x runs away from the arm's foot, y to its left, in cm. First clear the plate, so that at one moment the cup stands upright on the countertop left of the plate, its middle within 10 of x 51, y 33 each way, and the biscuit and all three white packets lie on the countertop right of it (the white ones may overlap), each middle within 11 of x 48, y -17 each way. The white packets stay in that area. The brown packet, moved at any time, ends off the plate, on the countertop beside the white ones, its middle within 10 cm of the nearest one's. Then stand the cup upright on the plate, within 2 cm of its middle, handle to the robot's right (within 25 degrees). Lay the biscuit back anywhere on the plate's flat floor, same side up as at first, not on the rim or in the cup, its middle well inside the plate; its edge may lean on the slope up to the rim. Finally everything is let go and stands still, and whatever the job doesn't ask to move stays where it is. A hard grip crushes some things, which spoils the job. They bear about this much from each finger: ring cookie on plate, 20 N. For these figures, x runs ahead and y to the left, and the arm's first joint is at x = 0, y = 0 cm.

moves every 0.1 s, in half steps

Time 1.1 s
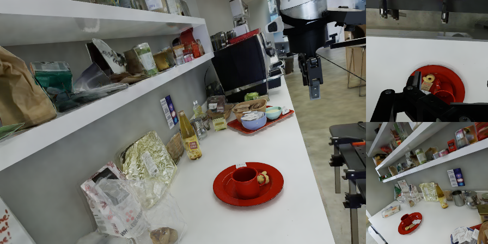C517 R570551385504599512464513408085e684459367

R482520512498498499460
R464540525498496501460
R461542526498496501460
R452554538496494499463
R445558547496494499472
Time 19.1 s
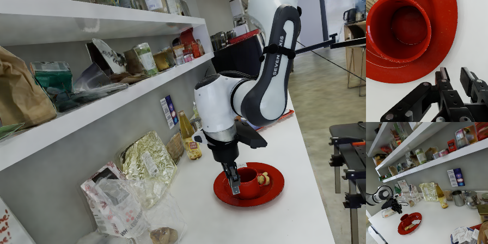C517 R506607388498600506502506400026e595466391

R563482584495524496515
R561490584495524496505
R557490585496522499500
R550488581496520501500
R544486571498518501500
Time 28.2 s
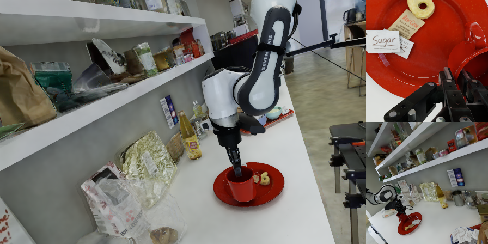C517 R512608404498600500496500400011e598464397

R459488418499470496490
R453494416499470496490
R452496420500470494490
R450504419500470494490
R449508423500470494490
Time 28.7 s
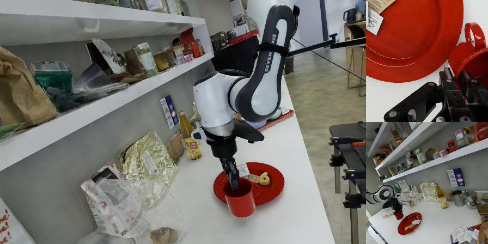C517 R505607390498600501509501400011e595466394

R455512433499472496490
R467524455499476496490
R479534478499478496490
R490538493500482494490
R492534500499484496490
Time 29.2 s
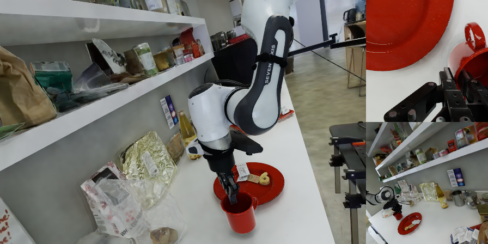C517 R500613381499600501521501402011e589471392

R490522499499486498490
R489516501498490499490
R487512501498492499490
R489512503500492500490
R489514503500492500490
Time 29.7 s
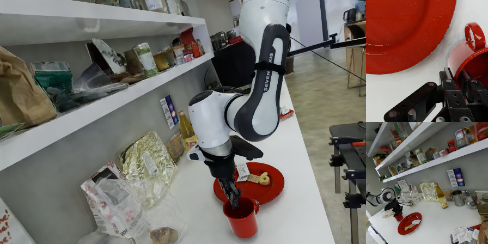C517 R500617381500600500524500403011e586473393

R489516501500492500490
R489514501499494502490
R490508499499494502490
R490502499
R492500500
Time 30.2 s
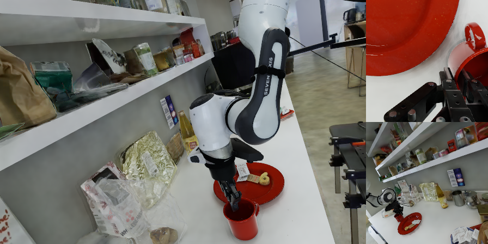C517 R500619381500600500524500403011e585475393

R492500500
R492500500
R492500500
R494500500
hold
hold
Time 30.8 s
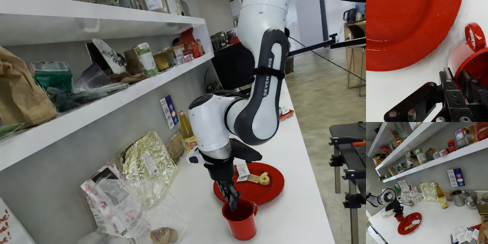C517 R499619381499600501527501404011e585475393

hold
R502500499499502498519
R502500499499502498519
R502500499499502498519
R502500499499502498510
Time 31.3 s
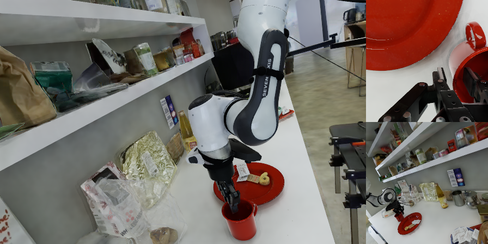C517 R499619381499600501527501404028e585475393

R505464497
R505426497
R526416518501498498526
R550416537501498498526
R573428552501498498524
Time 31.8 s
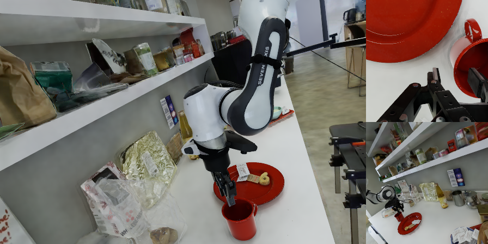C517 R498611383499600500527501404046e589471393

R594458564499498498514
R603480569499498498505
R604494567
R581496546
R575504542
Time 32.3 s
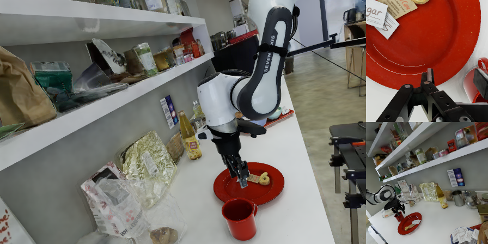C517 R511609395501600500527500404055e596465396

R573510542
R579516550
R567510542
R567512548
R566512546
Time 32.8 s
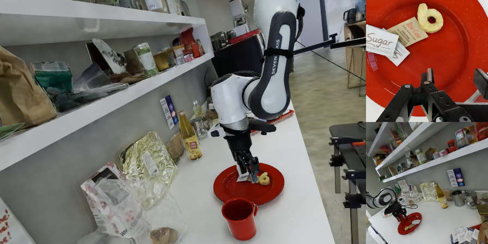C517 R522614405501600499527499404055e599464400

R564512545
R561512542
R550504531
R541502524
R536498521
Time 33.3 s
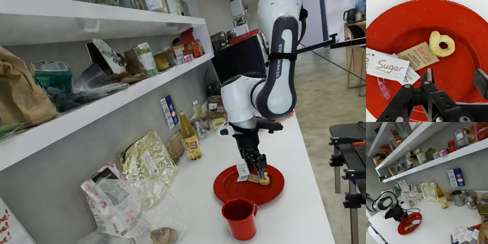C517 R529618411501600499526498404055e600464402

R532498518
R531496517
R529496516
R529496516
R529496516503496503500
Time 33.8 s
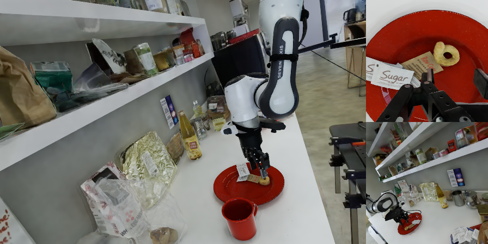C517 R532620414501600499526498403055e600464403

R527498516503496503500
R524496511503496503500
R519494507503496503500
R515492504
R512490503
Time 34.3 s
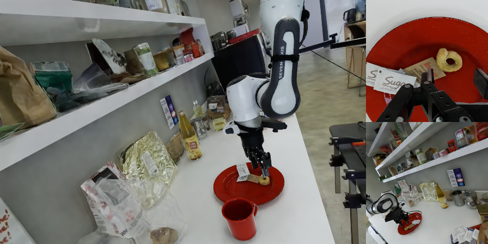C517 R534621415501600499526499403055e601464404

R512490503
R512490503
R512490501
R510490501
R507492498
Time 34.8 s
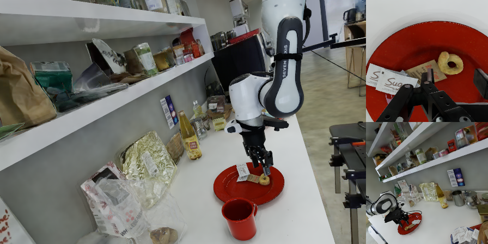C517 R535620416500600500529500404055e602463404

R502494494
R498498493
R497500495
R497502497
R498504501
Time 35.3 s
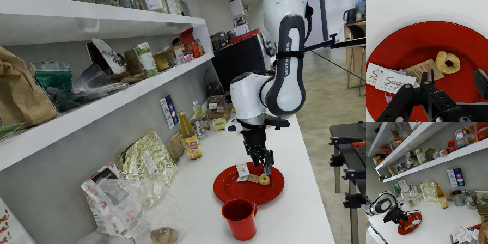C517 R535619415500600500528500404055e603463404

R499504502
R499504502
R498504501
R498504499
R498504499
R498504499
R498504499
R498504499
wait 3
R496500501
R496500501
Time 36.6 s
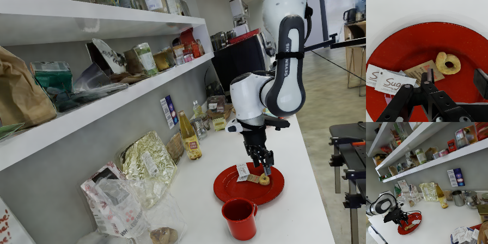C517 R536619416500600500528500404055e603463404

hold
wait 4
R500506500
R500512500
R500516500
R498520499
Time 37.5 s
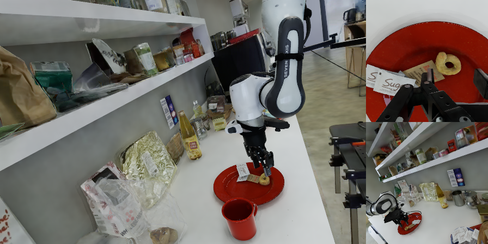C517 R536621415500600500528500404055e602464404

R496522501
R495524503
R495524505
R496520505
R496520505
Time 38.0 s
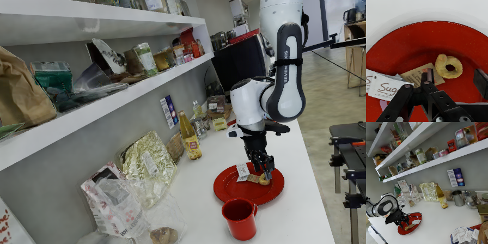C517 R535624415500600499528499404055e599466406

R497520503
R497520503
R497522503
R496522505
R496522505
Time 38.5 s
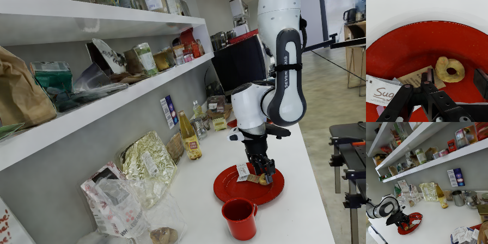C517 R535628415500600499528499404055e596468406

R496516505
R496510505
R498506506
R498502506
R499500504
